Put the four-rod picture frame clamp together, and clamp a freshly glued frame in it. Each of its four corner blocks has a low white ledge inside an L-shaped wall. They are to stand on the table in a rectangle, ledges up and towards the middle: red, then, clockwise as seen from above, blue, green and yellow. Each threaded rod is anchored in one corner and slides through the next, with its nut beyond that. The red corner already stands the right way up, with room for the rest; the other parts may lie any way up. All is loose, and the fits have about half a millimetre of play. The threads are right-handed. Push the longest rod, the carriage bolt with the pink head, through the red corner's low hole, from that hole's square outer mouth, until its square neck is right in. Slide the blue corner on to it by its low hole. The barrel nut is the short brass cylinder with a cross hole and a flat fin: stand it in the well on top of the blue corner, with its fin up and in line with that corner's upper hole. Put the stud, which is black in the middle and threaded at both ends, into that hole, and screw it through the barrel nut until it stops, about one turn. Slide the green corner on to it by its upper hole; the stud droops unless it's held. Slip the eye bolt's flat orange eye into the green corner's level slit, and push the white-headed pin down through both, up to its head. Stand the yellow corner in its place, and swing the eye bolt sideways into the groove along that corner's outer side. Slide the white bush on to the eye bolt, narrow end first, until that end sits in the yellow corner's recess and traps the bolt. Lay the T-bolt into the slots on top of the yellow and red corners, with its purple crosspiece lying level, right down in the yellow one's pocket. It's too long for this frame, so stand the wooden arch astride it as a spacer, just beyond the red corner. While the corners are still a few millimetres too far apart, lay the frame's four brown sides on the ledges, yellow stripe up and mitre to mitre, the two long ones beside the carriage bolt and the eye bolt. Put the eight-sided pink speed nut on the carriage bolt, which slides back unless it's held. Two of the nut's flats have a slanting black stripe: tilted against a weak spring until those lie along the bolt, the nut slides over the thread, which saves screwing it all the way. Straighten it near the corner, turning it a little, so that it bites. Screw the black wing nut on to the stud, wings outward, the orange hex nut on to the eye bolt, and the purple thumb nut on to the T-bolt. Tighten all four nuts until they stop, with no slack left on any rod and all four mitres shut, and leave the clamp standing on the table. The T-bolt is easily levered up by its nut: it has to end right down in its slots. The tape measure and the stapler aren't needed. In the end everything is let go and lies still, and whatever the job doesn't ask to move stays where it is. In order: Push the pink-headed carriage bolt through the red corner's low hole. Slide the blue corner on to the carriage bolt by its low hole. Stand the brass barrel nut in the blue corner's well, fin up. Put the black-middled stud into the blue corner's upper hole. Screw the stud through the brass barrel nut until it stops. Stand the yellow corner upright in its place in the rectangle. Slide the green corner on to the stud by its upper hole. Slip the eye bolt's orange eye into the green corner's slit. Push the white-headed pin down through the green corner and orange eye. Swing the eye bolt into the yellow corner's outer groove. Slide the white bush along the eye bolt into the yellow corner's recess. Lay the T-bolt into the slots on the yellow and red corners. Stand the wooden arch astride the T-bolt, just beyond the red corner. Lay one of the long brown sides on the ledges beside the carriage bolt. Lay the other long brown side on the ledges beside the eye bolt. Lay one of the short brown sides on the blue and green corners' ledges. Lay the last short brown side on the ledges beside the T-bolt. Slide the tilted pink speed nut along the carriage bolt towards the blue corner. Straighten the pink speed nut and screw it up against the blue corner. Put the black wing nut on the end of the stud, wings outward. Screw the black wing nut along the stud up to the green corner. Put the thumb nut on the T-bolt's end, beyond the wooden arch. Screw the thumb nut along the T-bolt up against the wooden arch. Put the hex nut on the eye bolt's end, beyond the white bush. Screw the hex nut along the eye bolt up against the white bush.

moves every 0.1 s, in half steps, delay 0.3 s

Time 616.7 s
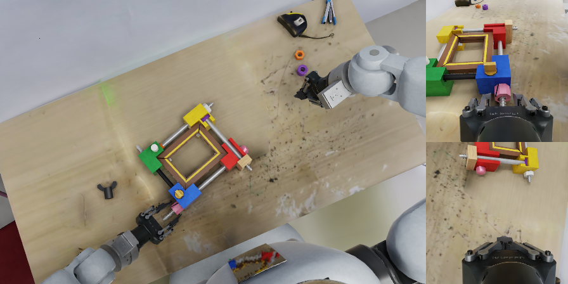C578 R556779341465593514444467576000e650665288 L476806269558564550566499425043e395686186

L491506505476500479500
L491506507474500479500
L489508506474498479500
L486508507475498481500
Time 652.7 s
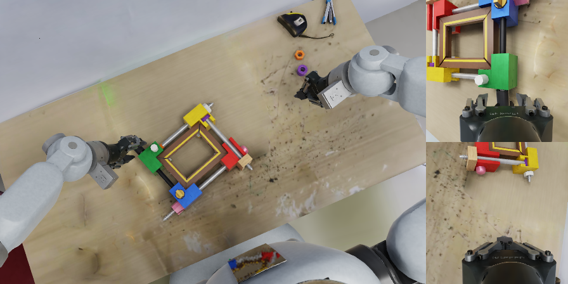C578 R556779341465593514444467576000e650665288 L450800310535591523435541436056e396676225

L496500509478500523500
L495500507477500525500
L497502501475502524500
L502500501481502520500
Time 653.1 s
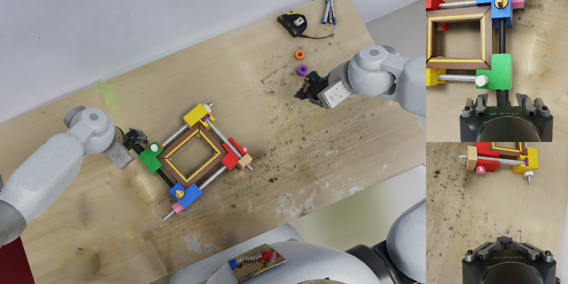C578 R556779341465593514444467576000e650665288 L450800310518598504429516431056e402676238

L499502497485500515500
L499502497493498508500
Le503508499
L497502501500500500461
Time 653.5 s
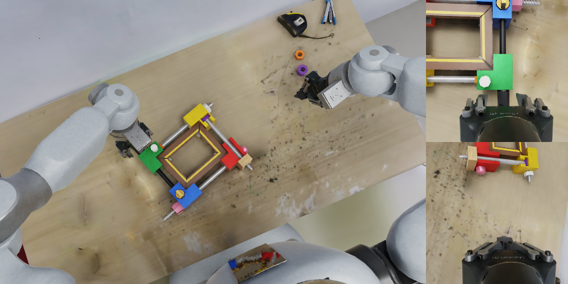C578 R556779341465593514444467576000e650665288 L450800309503599488428494431056e411676251

L500502500501500498461
L499500502500500500473
L500500500500500500491
L502500501500500500493
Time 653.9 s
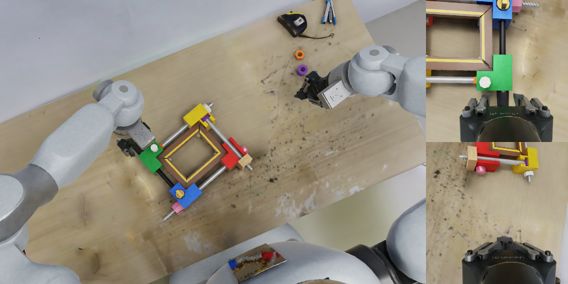C578 R556779341465593514444467576000e650665288 L450801309501599486428491431035e412677252

L502500501500500500493
L502500501500500500493
L505500498505500493490
L507500494512502487490
L505500493519502480490
L505500493523500475504
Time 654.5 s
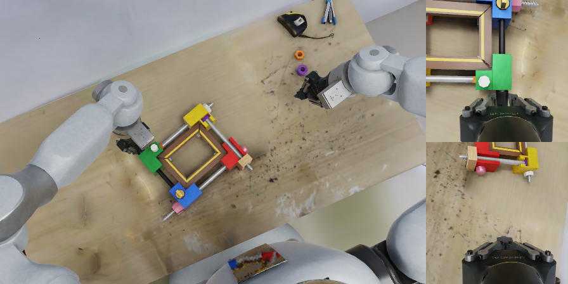C578 R556779341465593514444467576000e650665288 L450801309501599487428492431024e411677251

L502502494524500473500
L502502494524502473490
L500502496524500473490
L498504495524500473490e475520425
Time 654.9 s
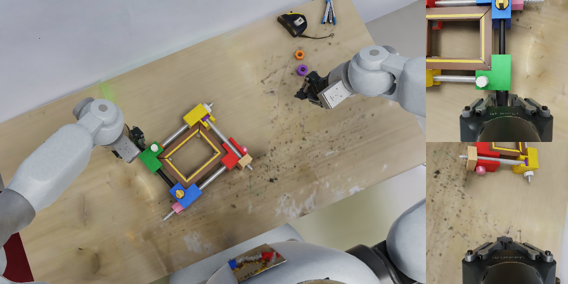C578 R556779341465593514444467576000e650665288 L450801309517599502429514431024e403677239

L497506497524500473504e481522430
L495506496522500472500
L493508495523500475490
L489508495523498475490
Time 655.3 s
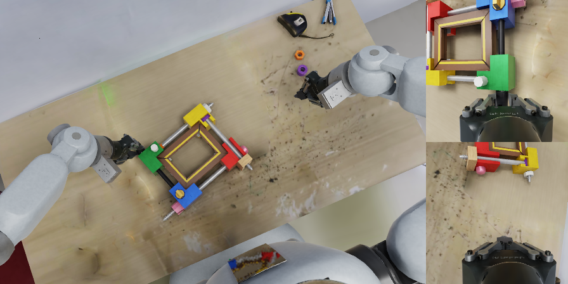C578 R556779341465593514444467576000e650665288 L451800310537591520434541437024e397679224

L489510495523498475490
L486512497523498475504
L484514496523498475500
L483514495522498477490
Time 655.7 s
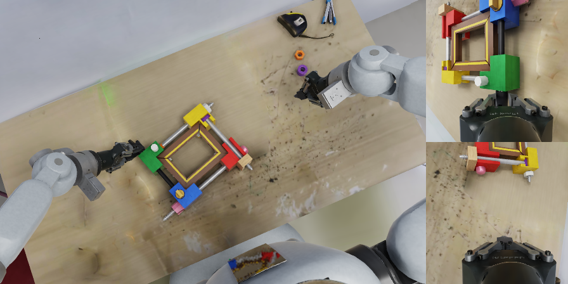C578 R556779341465593514444467576000e650665288 L451800310554576536445565447024e395683215

L480516496521498476490
L480516496521498476490
L482516497522498479490
L482514497524498479490
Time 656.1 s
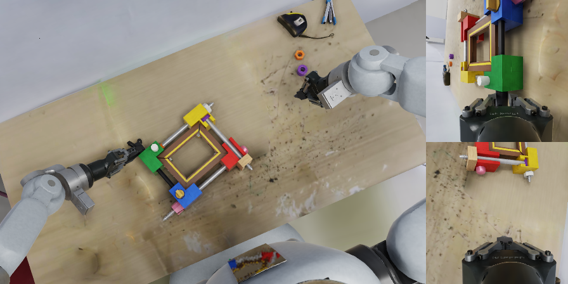C578 R556779341465593514444467576000e650665288 L451800310567557548458582460024e396688212

L490506498518498483490
L498500499511498489490
L498500499506498496532
L498502499501500498532
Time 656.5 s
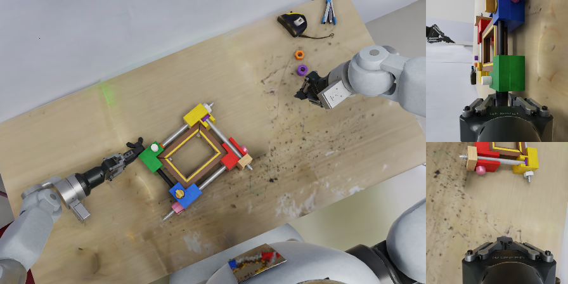C578 R556779341465593514444467576000e650665288 L451799310577531556478595478024e403700215

L500500500500500500524
L502500501500500500507
hold
hold
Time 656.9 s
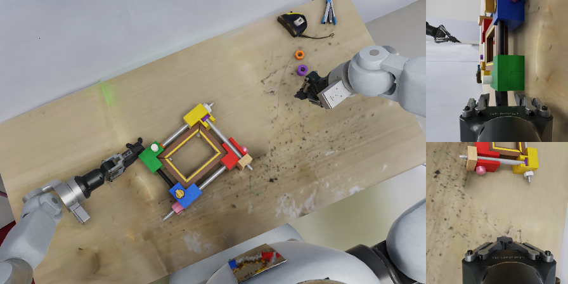C578 R556779341465593514444467576000e650665288 L451799310577526558482596481049e405703216

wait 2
L508492501496500505500
L516484502489500511500
L517480505483502519500e460436486
L518484503478502523500e463434489
L516488498478502523500
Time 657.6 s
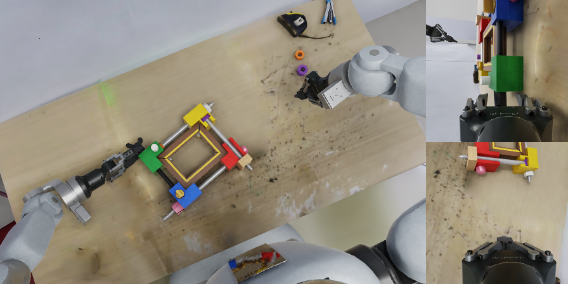C578 R556779341465593514444467576000e650665288 L451800310576531557478595477055e403700215

L516494493476504522500
L512496496475502524500
L507494499477502525500
L510494497488502514500
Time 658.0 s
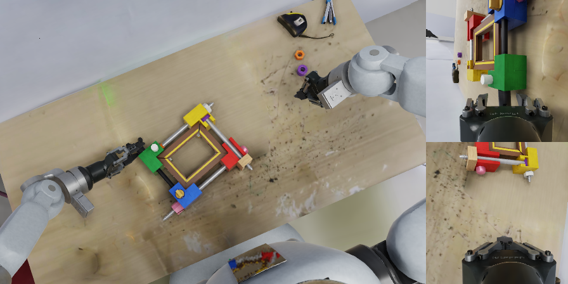C578 R556779341465593514444467576000e650665288 L452799311568554550462584462055e397689212

L509494499
L500502494
L498504495
L500504496
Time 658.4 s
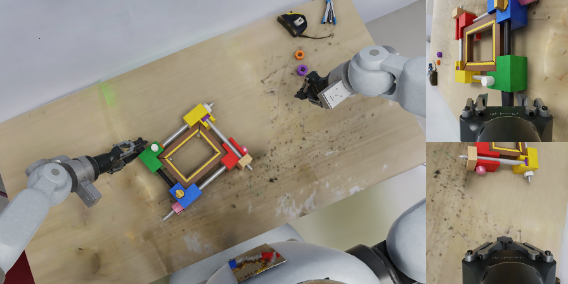C578 R556779341465593514444467576000e650665288 L453798311560568542451573452055e395683213

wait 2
L499504497489502511500
L496504498478502523500
L505492509477502525500
L507496505477502525500
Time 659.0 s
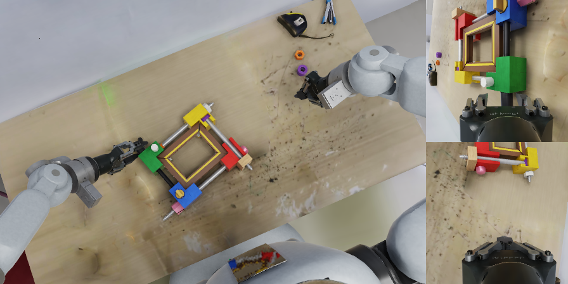C578 R556779341465593514444467576000e650665288 L452799310558570541449571450055e395683214

L504500502477502525500
L503498503477502525500
L500498504477502525500
L500500506476500527500
